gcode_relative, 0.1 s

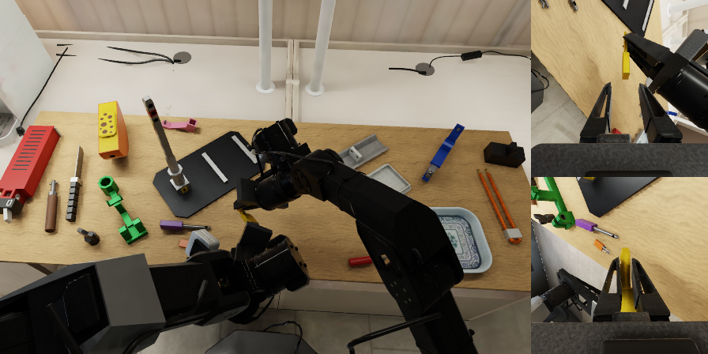R 367 68 130, 6 60 -79, 23 -78 -58, 12. L 289 40 175, 75 7 -66, 65 -32 69, 31. Camera 40 -6 774, 53 4 -85, 7 -100 0

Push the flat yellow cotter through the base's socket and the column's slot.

T1 G91 G1 X0.0 Y0.0 Z0.0 A0.0 B0.0 C0.0 S0.0
T2 G91 G1 X6.4 Y0.5 Z-4.8 A0.0 B0.2 C-0.4 S30.9
